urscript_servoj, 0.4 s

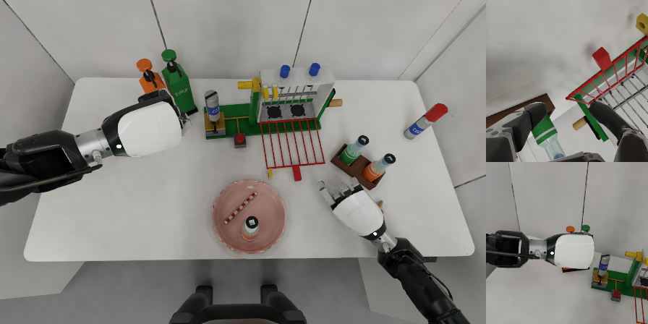R joints 8 -44 22 -4 -90 -1 -42, 354 -249 71, 82 8 -57, 29 79 53, 42, tips 4 118 185, 6 182 179, 0 118 110, -25 125 117, -49 124 113. L joints -72 69 -82 -28 69 3 -1, 458 138 260, 82 0 -57, 1 -100 1, 37, tips 5 121 190, 5 176 186, 10 119 114, 34 124 118, 58 125 113. Camera 151 2 717, 40 -3 -92, -2 -100 3
servoj([0.1322, -0.7693, 0.3870, -0.0732, -1.5716, -0.0160, -0.7391]) # right
rq_move(148) # right
set_thumb([0.004, 0.118, 0.185]) # right
set_index([0.006, 0.182, 0.179]) # right
set_middle([0.000, 0.118, 0.110]) # right
set_ring([-0.025, 0.125, 0.117]) # right
set_little([-0.049, 0.124, 0.113]) # right
servoj([-1.2531, 1.2014, -1.4333, -0.4885, 1.2059, 0.0590, -0.0099]) # left
rq_move(159) # left
set_thumb([0.005, 0.121, 0.190]) # left
set_index([0.005, 0.176, 0.186]) # left
set_middle([0.010, 0.119, 0.114]) # left
set_ring([0.034, 0.124, 0.118]) # left
set_little([0.058, 0.125, 0.113]) # left

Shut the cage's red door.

servoj([0.0414, -0.7758, 0.4676, -0.0654, -1.8390, 0.0121, -0.7200]) # right
rq_move(143) # left
set_thumb([0.005, 0.122, 0.190]) # left
